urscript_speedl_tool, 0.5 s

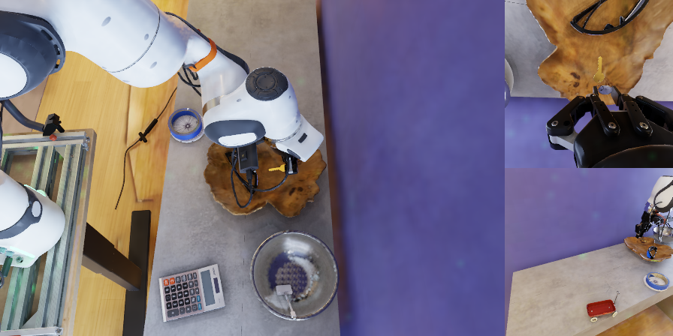R 96 842 450, 22 97 9, -8 -7 99, 32. Camera 937, 0 89 45, 100 0 0

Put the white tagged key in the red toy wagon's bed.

speedl(in_tool([-0.001, -0.001, 0.001, 0.00, -0.01, 0.00]), a=5)
rq_move(254)
